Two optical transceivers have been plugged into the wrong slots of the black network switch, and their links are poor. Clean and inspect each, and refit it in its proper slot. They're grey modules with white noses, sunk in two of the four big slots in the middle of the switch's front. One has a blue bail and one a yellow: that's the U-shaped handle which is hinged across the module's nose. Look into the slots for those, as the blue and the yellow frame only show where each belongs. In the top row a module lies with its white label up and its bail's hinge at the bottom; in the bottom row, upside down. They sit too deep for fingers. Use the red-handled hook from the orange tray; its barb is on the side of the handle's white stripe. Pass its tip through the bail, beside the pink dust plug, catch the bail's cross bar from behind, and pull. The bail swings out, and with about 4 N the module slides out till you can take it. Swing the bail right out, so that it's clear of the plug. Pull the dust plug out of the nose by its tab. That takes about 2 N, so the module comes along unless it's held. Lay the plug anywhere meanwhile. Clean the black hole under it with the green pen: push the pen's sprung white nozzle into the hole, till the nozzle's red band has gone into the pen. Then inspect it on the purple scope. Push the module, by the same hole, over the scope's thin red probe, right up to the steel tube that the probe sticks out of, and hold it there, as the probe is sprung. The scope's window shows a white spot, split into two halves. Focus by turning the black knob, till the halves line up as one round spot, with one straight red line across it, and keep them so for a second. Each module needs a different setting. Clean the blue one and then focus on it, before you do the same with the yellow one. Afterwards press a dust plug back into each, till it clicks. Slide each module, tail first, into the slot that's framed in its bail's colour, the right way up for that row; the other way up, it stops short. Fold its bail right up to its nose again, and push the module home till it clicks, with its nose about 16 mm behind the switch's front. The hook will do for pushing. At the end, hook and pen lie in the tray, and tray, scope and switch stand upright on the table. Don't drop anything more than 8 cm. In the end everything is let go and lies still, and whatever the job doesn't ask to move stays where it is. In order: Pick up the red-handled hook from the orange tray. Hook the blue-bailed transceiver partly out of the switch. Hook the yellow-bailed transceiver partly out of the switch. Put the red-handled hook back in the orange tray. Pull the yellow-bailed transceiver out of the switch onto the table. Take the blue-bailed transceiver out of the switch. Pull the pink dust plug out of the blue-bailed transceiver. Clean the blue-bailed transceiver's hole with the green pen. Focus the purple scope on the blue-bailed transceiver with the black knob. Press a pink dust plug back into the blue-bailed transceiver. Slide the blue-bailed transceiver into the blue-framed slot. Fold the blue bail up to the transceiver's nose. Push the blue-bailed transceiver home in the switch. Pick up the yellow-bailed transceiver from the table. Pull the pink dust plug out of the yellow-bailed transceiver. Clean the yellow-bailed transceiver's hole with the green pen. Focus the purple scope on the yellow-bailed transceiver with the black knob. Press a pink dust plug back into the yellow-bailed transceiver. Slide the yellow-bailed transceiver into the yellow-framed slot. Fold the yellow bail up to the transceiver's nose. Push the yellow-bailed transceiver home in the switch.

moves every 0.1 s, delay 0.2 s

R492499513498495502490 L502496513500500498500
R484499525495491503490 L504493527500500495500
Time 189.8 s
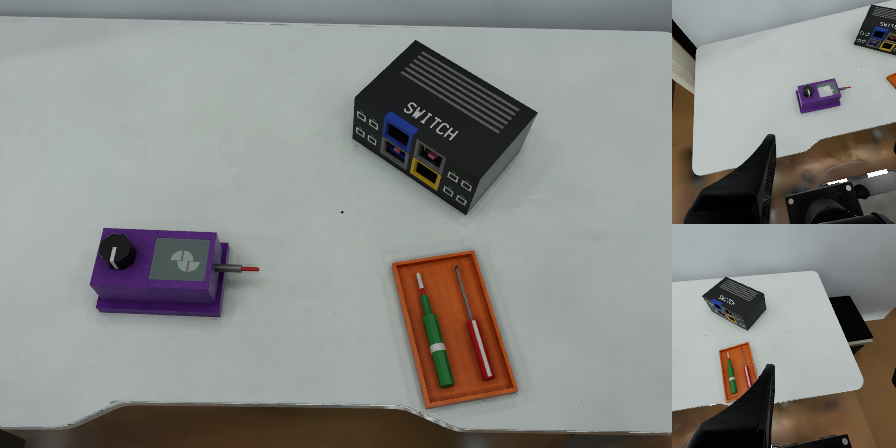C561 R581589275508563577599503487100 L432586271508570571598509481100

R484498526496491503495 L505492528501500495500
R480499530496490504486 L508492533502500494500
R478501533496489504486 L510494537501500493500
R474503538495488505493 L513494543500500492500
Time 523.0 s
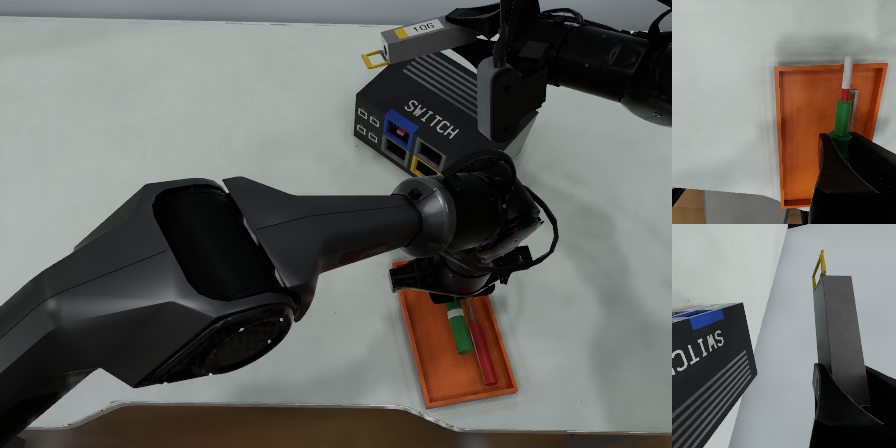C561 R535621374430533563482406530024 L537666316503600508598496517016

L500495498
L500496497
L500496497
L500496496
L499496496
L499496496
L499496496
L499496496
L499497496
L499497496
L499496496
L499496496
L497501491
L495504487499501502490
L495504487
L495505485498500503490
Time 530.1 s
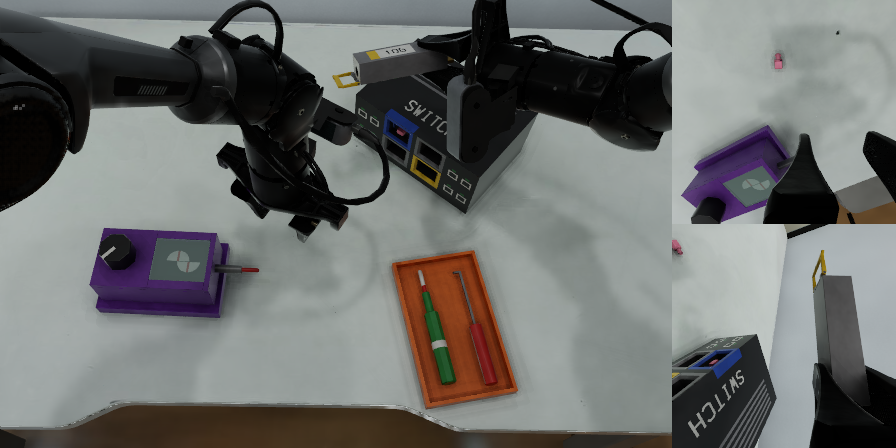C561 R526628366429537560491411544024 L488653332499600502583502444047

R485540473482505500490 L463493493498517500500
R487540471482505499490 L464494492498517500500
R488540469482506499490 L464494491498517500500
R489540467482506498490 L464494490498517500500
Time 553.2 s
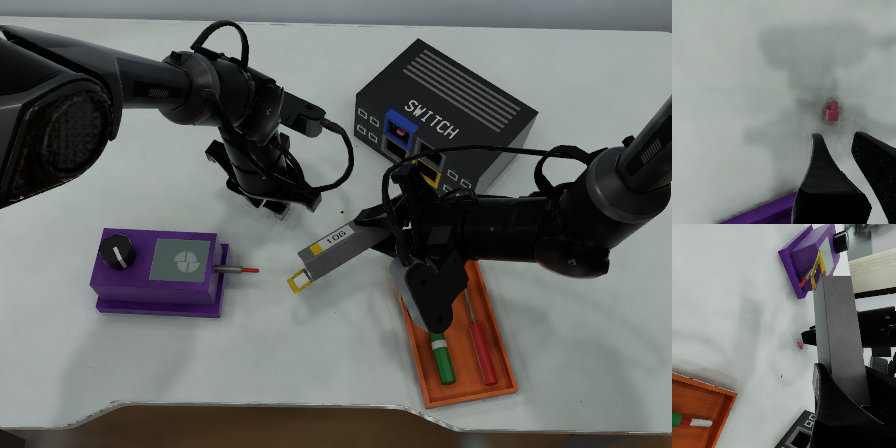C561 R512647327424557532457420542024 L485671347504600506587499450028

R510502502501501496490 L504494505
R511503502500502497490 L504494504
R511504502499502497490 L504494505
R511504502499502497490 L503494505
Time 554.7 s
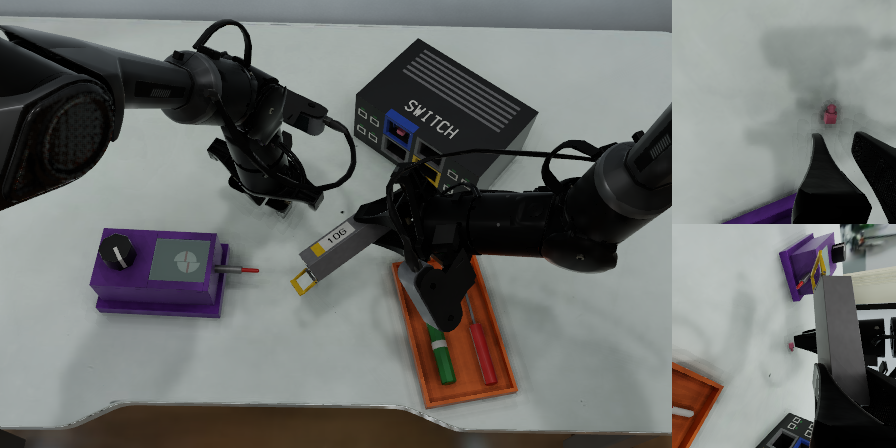C561 R512646328423555532455418535024 L486670347504600507587500450028

R510506501498503497490 L501496503
R510506500498502497490 L501496503
R510506500498502497490 L501496503
R509506500498503497490 L501496502
R509506500498502497490 L501497502
R509506500498502497490
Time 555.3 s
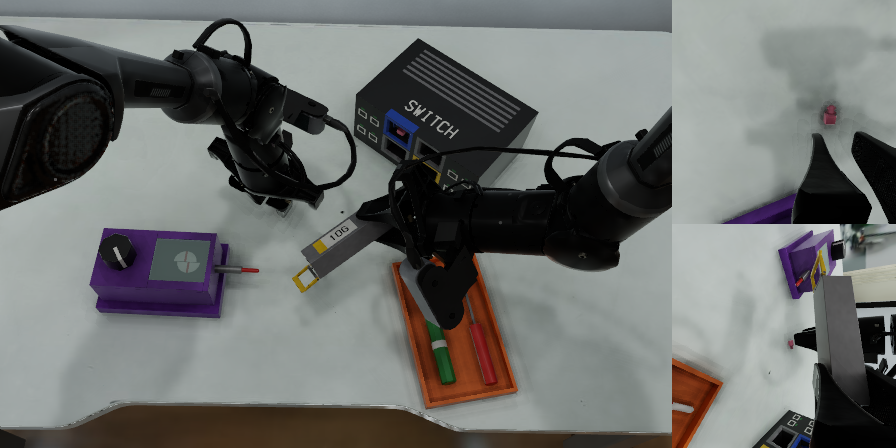C561 R513646328423555532456418535024 L486670348505600508587500450028

R509506499498502497490
R509506500498502497490
R509506499498502497490
R509506499498502497490
R509506500498502497490
R509506500498502497490 L500506500
R509506500498502497490 L501510500500499500500
R509506500498502497490 L501513500
R509506500498502497490 L500516498500498500500
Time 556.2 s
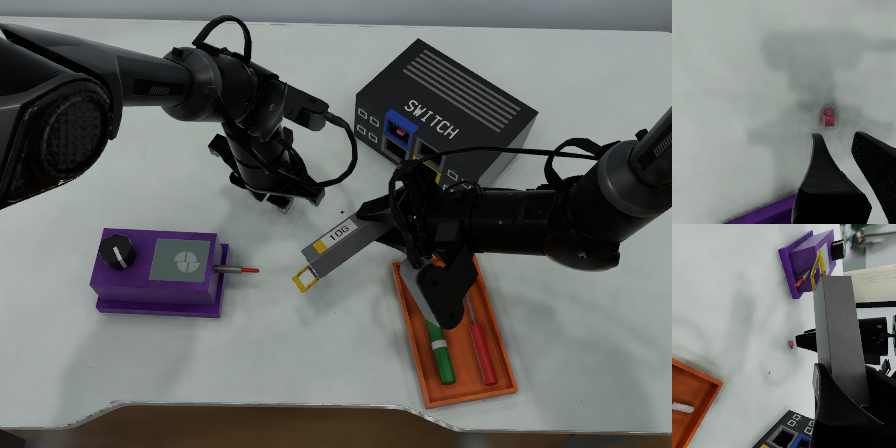C561 R513646328423555532456418535024 L486669349505599509587500450028

R508506499499502497490 L500515497
R505505498499501497490 L500515497499499500493
R503503497 L499515497499500500493
R503502498 L499516497
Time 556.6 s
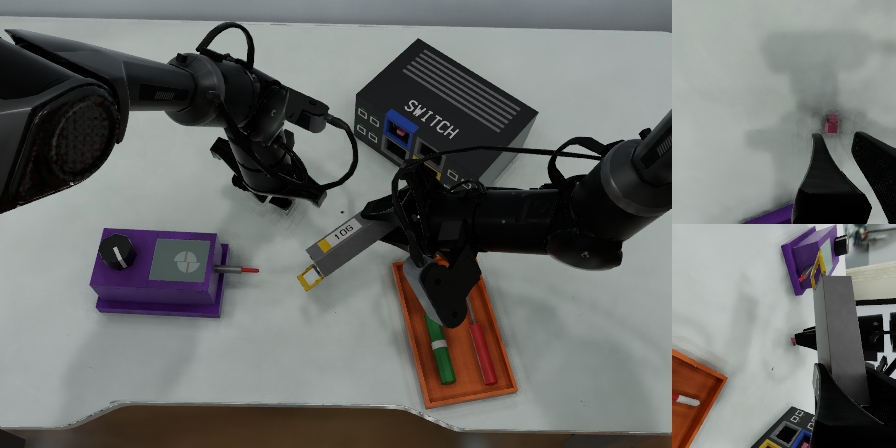C561 R514647328424557533455419536024 L487672349505599509588500452025

R502502498 L499514498
R502502498 L499511498
R502501498 L499508498
R502501498 L499507498
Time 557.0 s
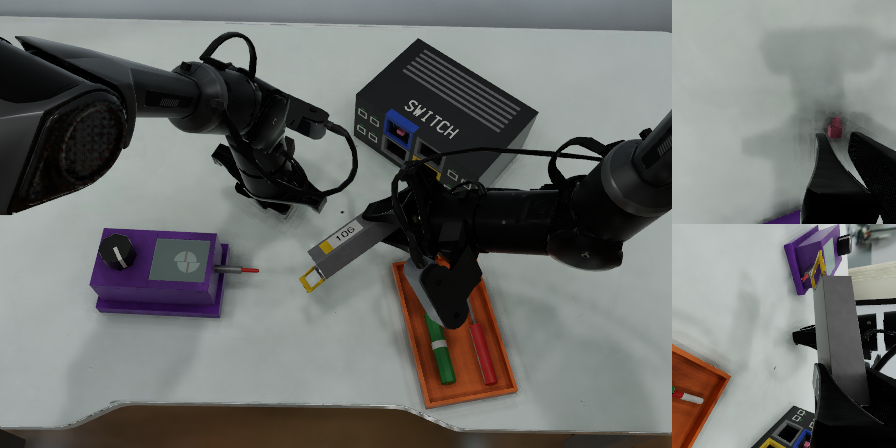C561 R515647328425557533454419537024 L487675349505599509588500452022

R502502498 L499507498
R502502498 L499506498
R502501498 L499505499
R502501498 L499504499
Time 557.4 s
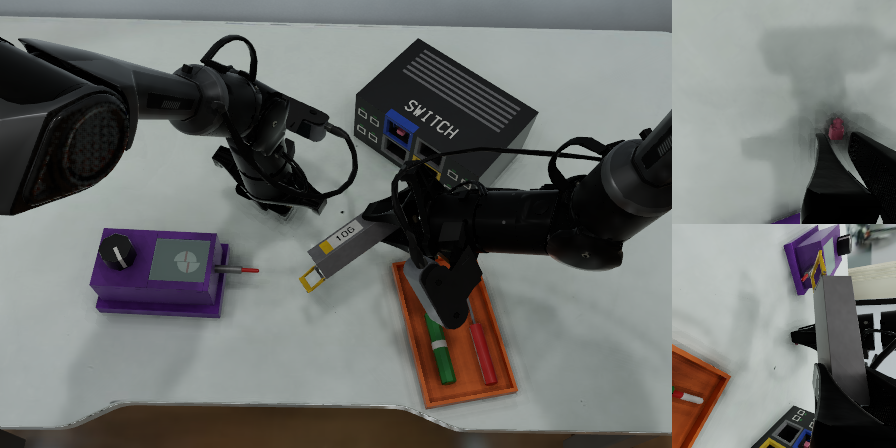C561 R515647328425557533454419537024 L487675348505599509588500452022

R502502498 L499503499
R502502498 L499503499
R502502498 L499503499
R502502498 L499502499
R502502498 L499503499
R502501498 L499503499
L499502499
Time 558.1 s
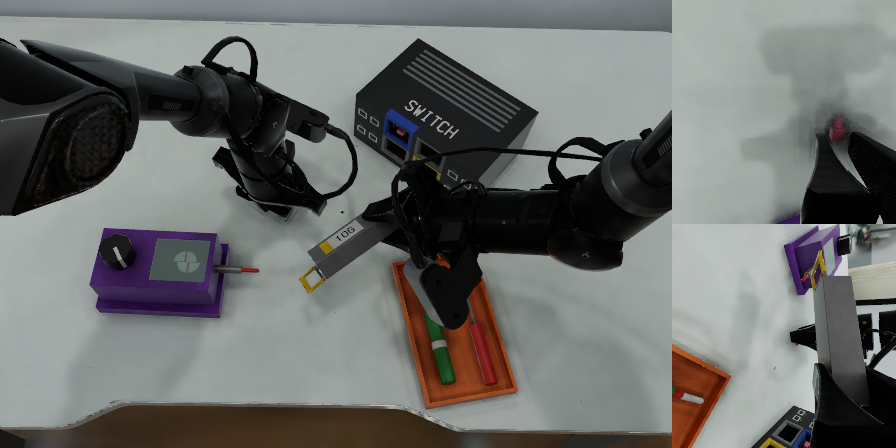C561 R515647328425557532454419537024 L487676348505599509588500452022

L499503499
L499503499
L499502499
L499502499
L499503499
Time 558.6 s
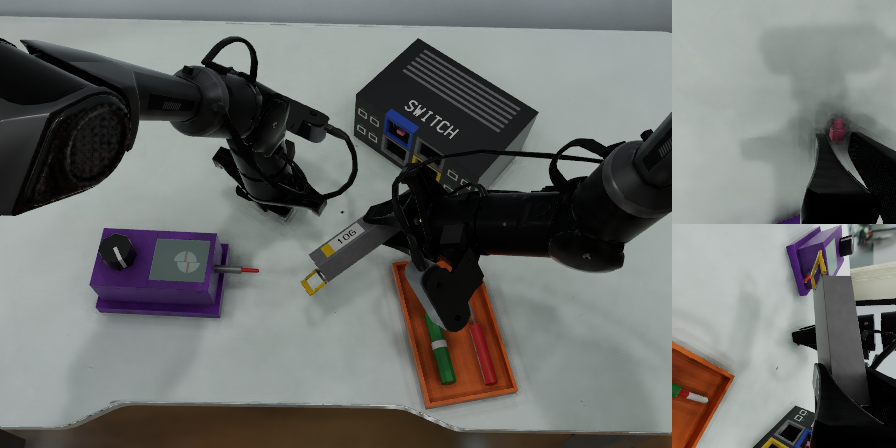C561 R515647328425558532454420537024 L487676348505599509588500452022

L499503499
L499502499
L499502499
L499503499
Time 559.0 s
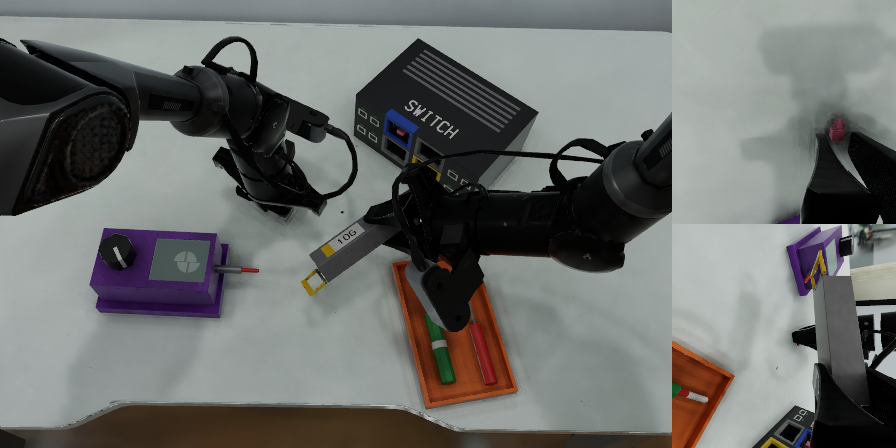C561 R515647328425558532453420537024 L487676348505599509588500452022

L499503499
L499502499
L499502499
L499503499
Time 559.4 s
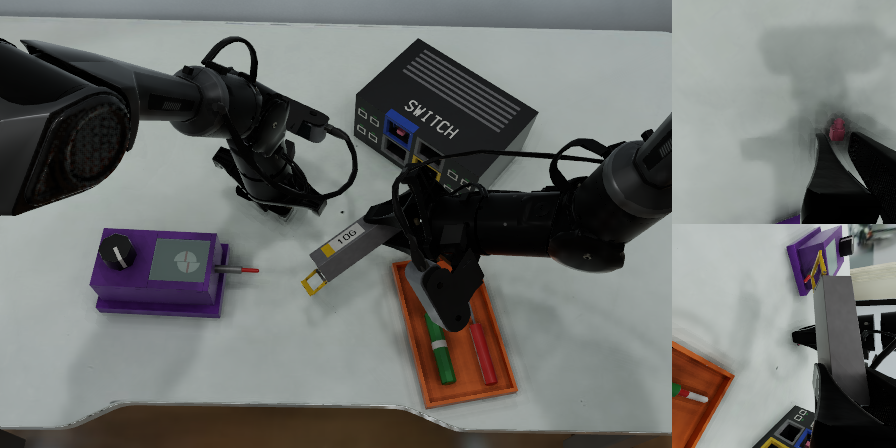C561 R515647328425558532453420537024 L487676348505599509588500452022

L499503499
L499503499
L499503499
L499502499
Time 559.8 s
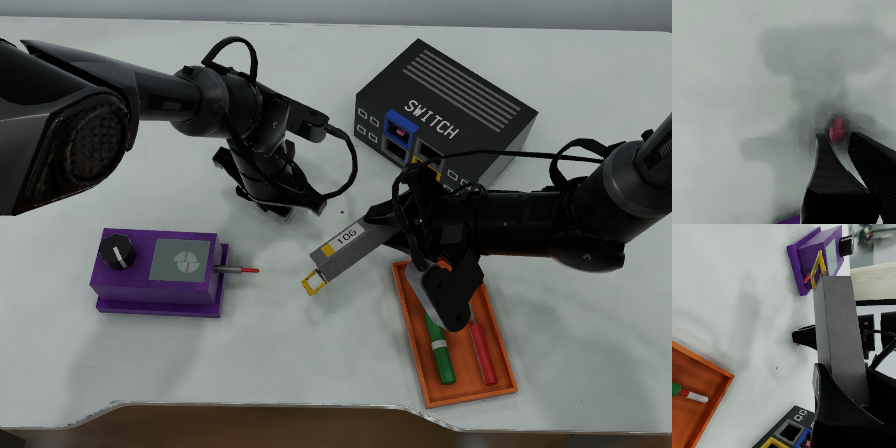C561 R515647328425558532453420537024 L487676348505599509588500452022

L499502499
hold
hold
hold
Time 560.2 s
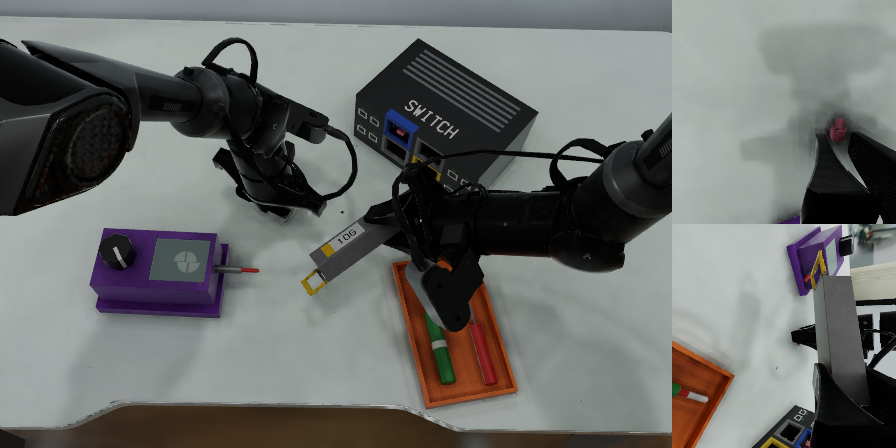C561 R515647328425558532453420537024 L487676348505599509588500452022

L499501499500500500479
L499501499499500500479
L499501499499500500492
L499501499499500500493
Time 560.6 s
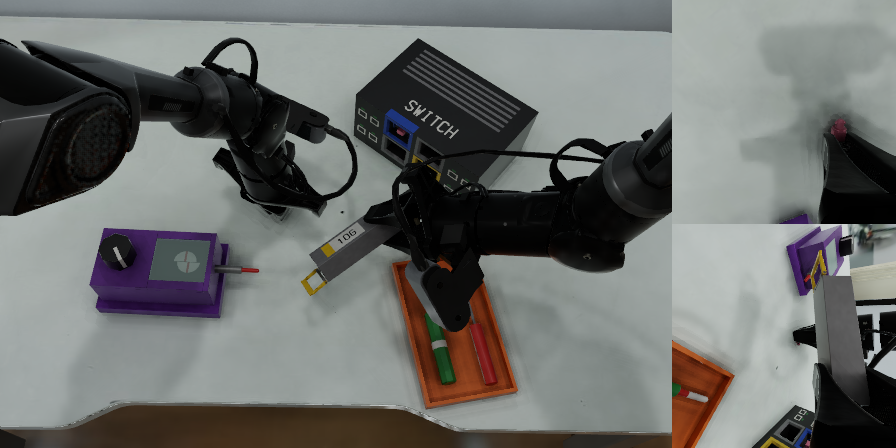C561 R515647328425558532453420537024 L487676348505599509588500452009

L499501499499499500493
L498487497498500500493
L497474494
R497494509502498502490 L496465484494505498493
R495488518505496505490 L495460475491510495493
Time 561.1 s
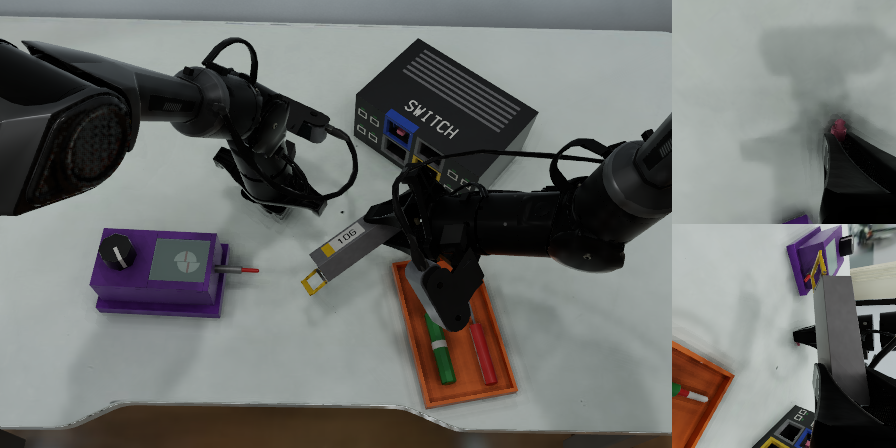C561 R515647328425558532453420537024 L487674348506599509587500451009

R494486520505496505490 L495468475490510495493
R494479527508492506490 L497468470490512493493
R493474533510489507490 L499465466489514490493
R496472535511487507490 L502462463490516488493
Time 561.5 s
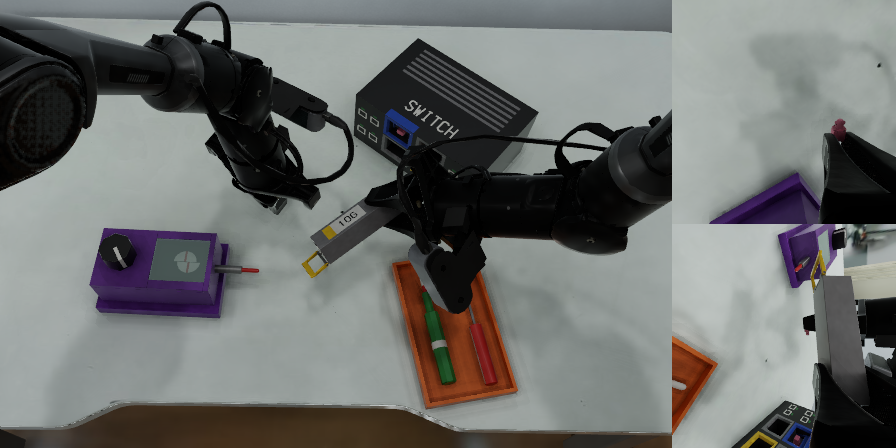C561 R515644334423554533455417531024 L486663343512599501581491442008

R499475531510487506490 L505461464491517486493
R500484519506490504490 L504470472493512489493
R499493508502494503490 L504472475495511489493
R497498501500496502490 L504474477496509489493
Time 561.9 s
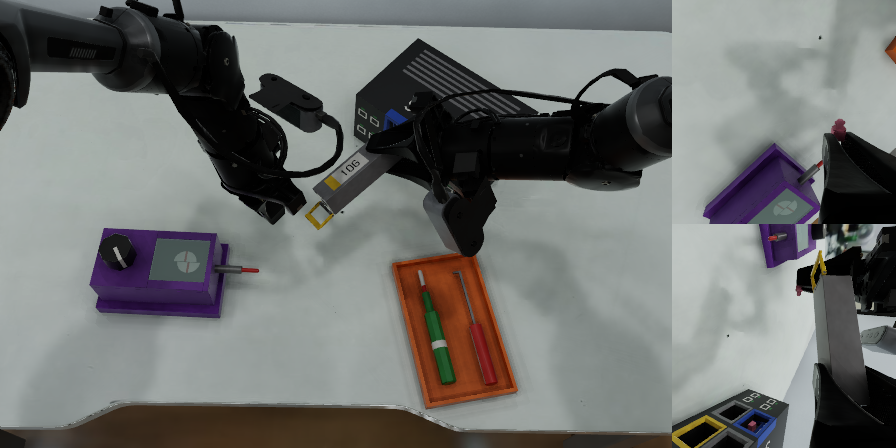C561 R516635346417546530456411515024 L488652333524597490568476430008

R496500499499498502490 L504475478496509490493
R496500499 L504478481497508491493
R496500500 L507484488497506493493
R496500500 L508489493497504495493
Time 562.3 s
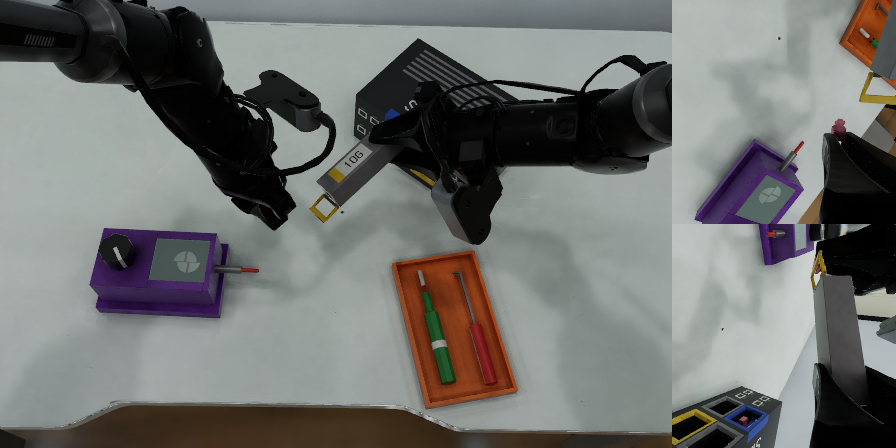C561 R516635346416546529456411514024 L490645328533593485557468425009

R496500500 L509491496497502497493
R496500500 L510492498498502497493
R496500500 L510493497498502497493
R496499499 L511495496497502498493
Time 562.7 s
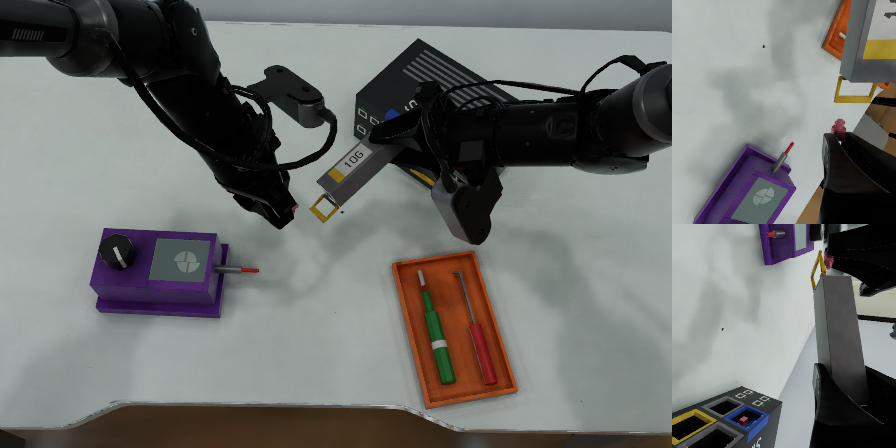C561 R516635346416546528456411514024 L491643328535592484555466424009

R497499499 L511496495497502498493
R498499499 L509497494497502498493
L506498493497501499493
L504498493497501499493
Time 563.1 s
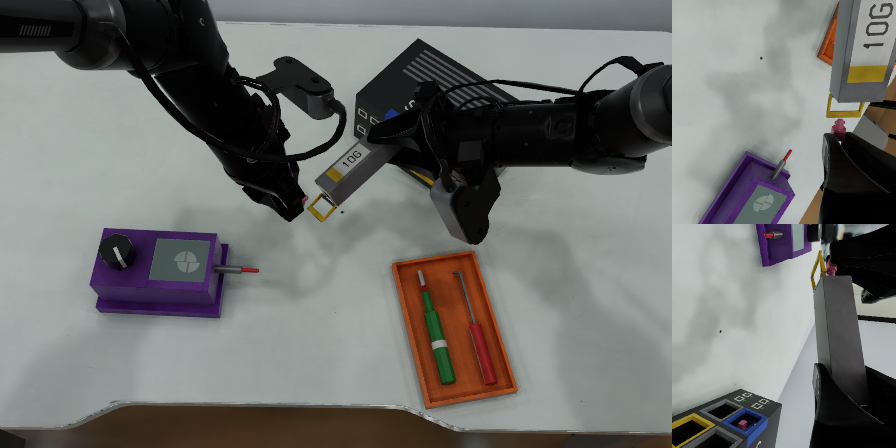C561 R515635346415545528457411514024 L494642329537592484553466423009

L503498493497501499493
L503499493497501499493
L503499493497501499493
L503499493497501499493
L503499493497501499493
L502499493497501499493
L502499495
